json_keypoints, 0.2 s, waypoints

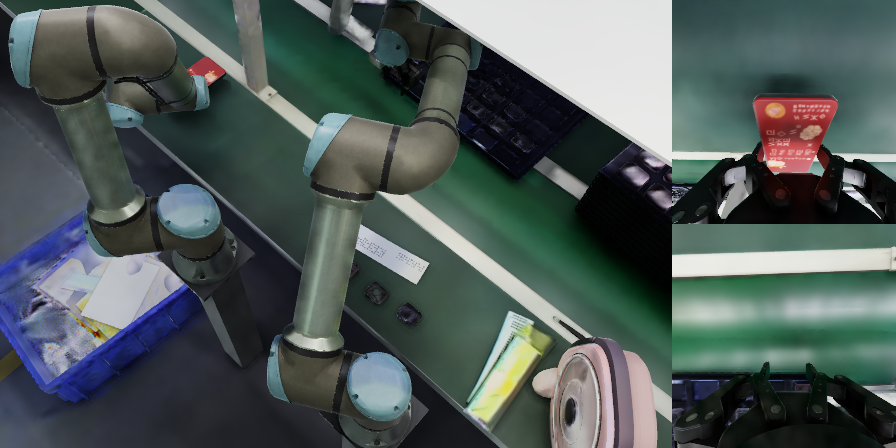R 635 239 74, 0 0 -100, 5 100 0, 62. L 295 633 52, 57 -1 -82, 1 100 -1, 83. Camera -274 -411 1418, 34 32 -89, 69 -73 0
{"right": {"points": [635.8, 238.8, 193.9, 633.5, 198.5, 73.7, 637.3, 280.0, 74.0]}, "left": {"points": [226.8, 634.3, 150.2, 295.8, 684.0, 51.2, 294.5, 581.3, 52.0]}}

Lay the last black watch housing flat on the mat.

{"right": {"points": [690.9, 271.5, 191.3, 688.1, 230.2, 71.6, 692.6, 311.1, 71.0]}, "left": {"points": [227.2, 634.9, 156.0, 296.5, 674.1, 57.5, 295.4, 592.9, 57.8]}}
